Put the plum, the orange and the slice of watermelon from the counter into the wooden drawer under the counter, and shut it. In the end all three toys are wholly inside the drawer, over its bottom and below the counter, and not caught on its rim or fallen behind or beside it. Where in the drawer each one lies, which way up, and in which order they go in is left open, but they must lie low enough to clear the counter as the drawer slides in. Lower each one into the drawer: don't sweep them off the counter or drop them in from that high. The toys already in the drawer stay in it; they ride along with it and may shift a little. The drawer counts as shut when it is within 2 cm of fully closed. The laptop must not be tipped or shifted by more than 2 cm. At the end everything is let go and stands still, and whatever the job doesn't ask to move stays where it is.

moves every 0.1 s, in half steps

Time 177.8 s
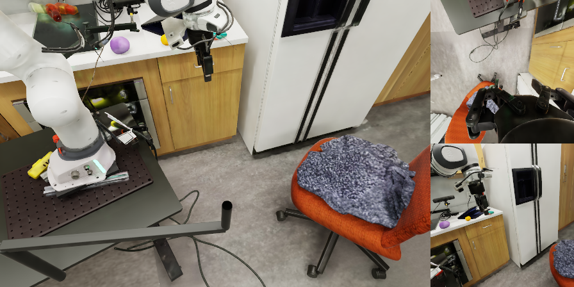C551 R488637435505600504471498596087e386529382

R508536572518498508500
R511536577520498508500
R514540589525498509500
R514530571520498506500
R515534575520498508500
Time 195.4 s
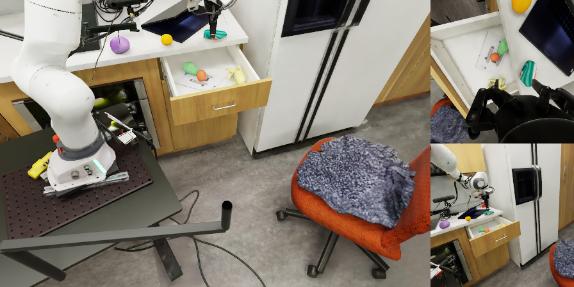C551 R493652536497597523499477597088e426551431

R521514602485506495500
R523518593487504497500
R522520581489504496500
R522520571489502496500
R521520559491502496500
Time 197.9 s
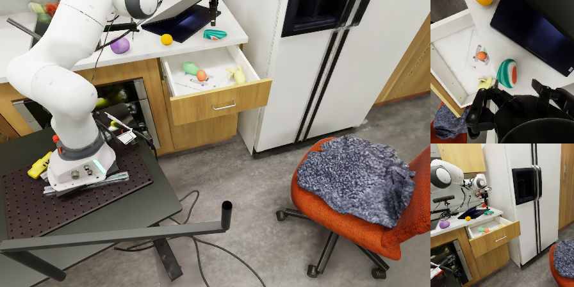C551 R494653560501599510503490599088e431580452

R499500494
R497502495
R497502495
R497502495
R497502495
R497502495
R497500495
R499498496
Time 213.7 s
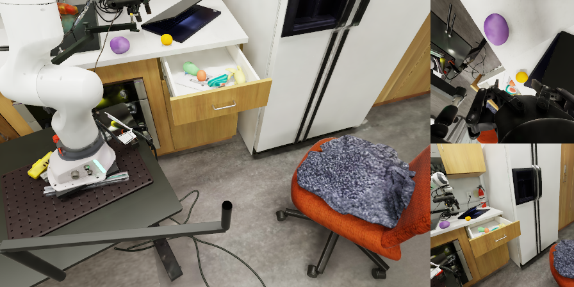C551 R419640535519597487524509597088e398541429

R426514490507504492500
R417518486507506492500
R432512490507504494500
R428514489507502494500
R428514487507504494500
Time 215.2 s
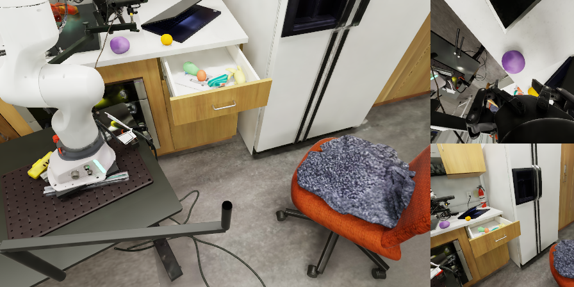C551 R392648525528595488532502595088e391538424

R473502506
R475500508
R481498508
R486498511
R490496510
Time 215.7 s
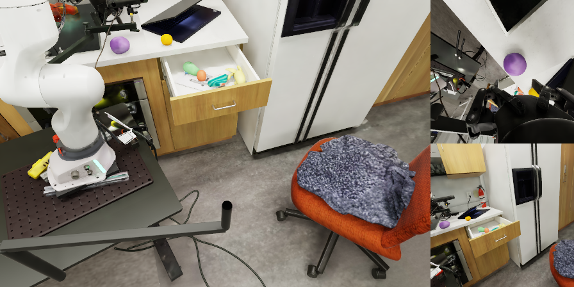C551 R389648525529595488532502595088e390537424

R490496512
R490496512
R492498510
R495498505
R497498503
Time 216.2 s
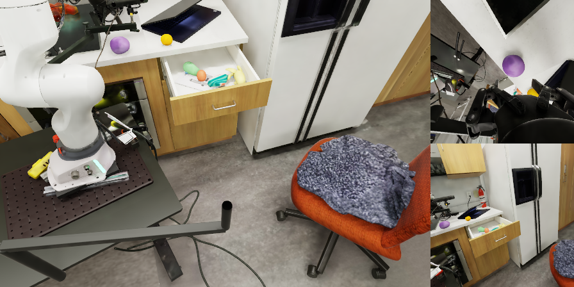C551 R388648526529595490531500595088e390537424

R500500502
hold
hold
hold
hold
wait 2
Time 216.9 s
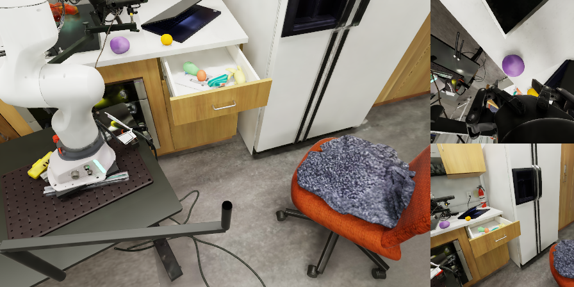C551 R388648526529595490531500595088e390537424

hold
R495510503496486499500
R489520505492470500500
R485530507487456499500
R484538510484448500500
R482544512482446500500
R481546515482446500500
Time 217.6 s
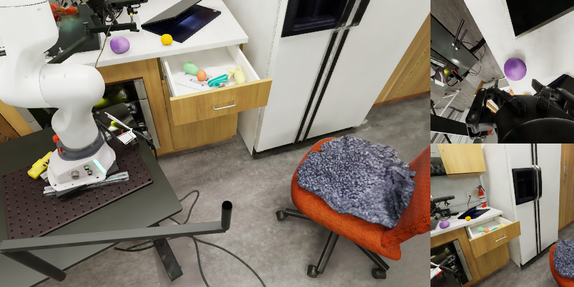C551 R386651526532594492507506600088e389538425

R485552516484450502500
R489554517486456501500
R501560512490470502500
R510564508492482502500
R513556505494488501500
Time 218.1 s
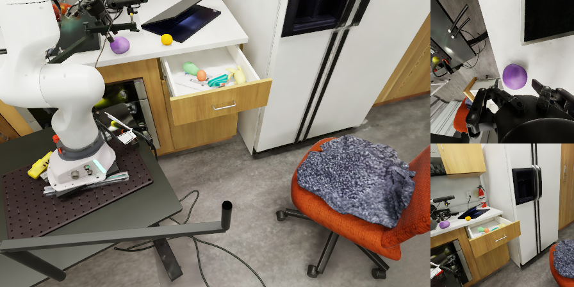C551 R385660527533594492488512599088e388541429

R515550505496492501500
R515542505496494501500
R513538503498494500500
R513534503
R511530504
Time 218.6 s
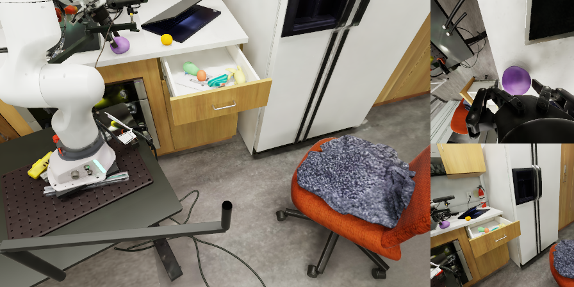C551 R387665527534594493487513598088e389542431

R511530504
R511530504
R511532504
R511526504
R509522504
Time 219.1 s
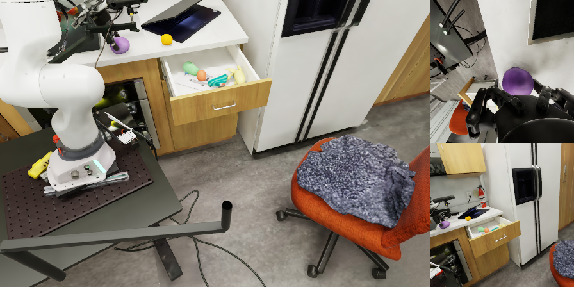C551 R388668526533594493486513598088e389543432

R508516507
R506514507
R506512507
R503512505498498500460
R501510506498498502460
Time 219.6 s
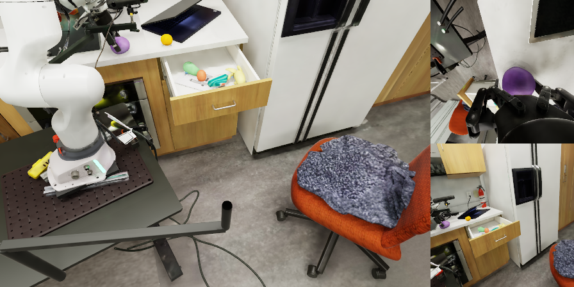C551 R389670526534594493486513598079e389543433

R497506505498498502460
R495500505498498502460
R495500505498498500460
R497500505498500500460
R497500503498500500460
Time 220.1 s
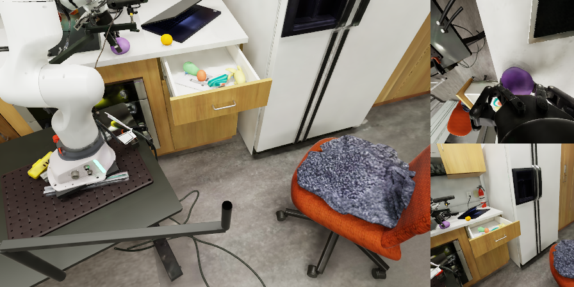C551 R388670527533594493485513598068e390544434

hold
hold
R501498496
R501498496
R501498496
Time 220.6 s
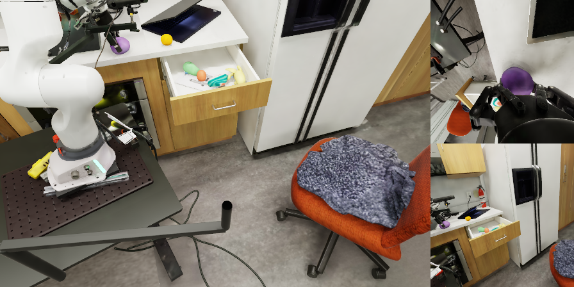C551 R388670528533594492485513598068e390544434

R501500496
R501500496
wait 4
R502470500500502502490
R506442501498504502490
R536422506495520505490
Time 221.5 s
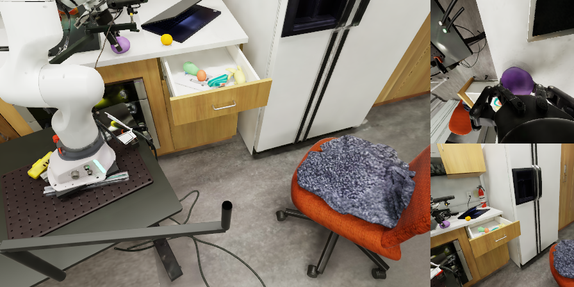C551 R389668527533594490487515598068e390544434

R565408514492532510490
R585416516490540512490
R597432520490542512490
R577456516492534510490
R572472513492534510490
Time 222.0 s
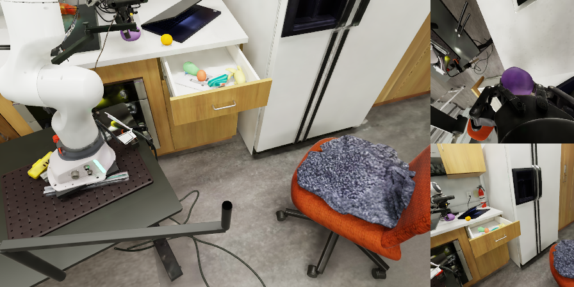C551 R404655529522595477508522597068e396544434

R570480511492536512490
R560486511492532510490
R572482509494532511490
R579478505494534511490
R580476501494532511490
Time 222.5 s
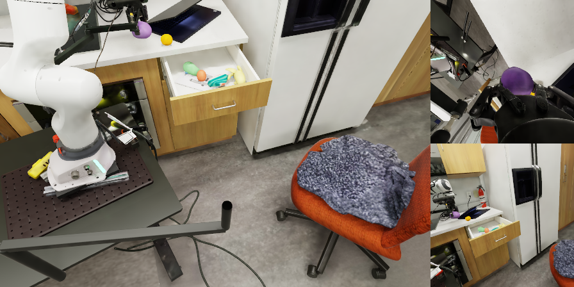C551 R417652528508594468526529592068e401547437

R587478495495530513490
R588480491497528513490
R592484488497526515490
R570488493498520511490
R571494488500516510490
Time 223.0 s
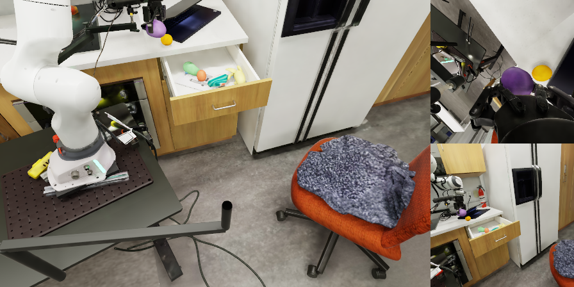C551 R433649525494594465537534586068e409549438

R573498486500514510490
R582500480501514512490
R568500485500512510490
R574504482502508510490
R576510481504504509490
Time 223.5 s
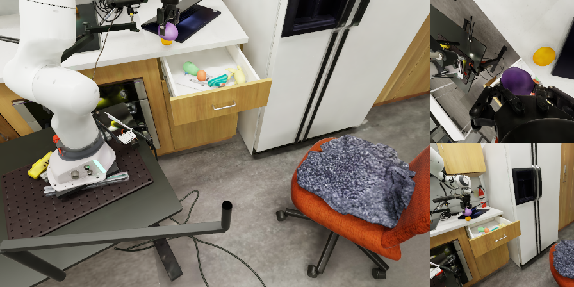C551 R446650520484593466539537584068e415550437

R583514475506502509490
R567512481506504507490
R569518479508500507490
R570524476511496506490
R577532470513492505490
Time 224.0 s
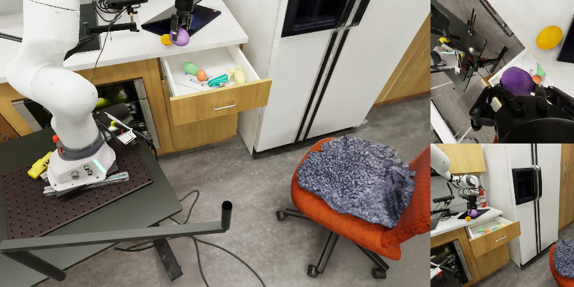C551 R458653514478592468535538586068e420551436

R564530475513494503490
R560538466516490500490
R557544461520486498490
R557552452524482497490
R552556441527476492490
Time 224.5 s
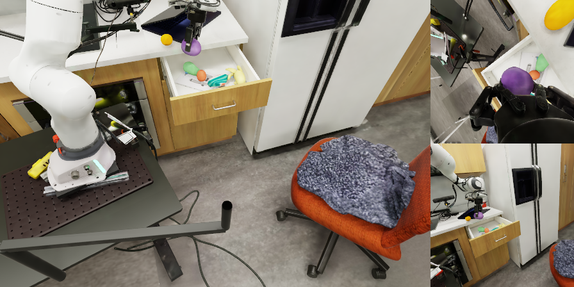C551 R471662509478594475524530592068e425552433

R548556432530470489490
R532536440525476490490
R519536436524470487490
R511538440525466482490
R504548446523460476490
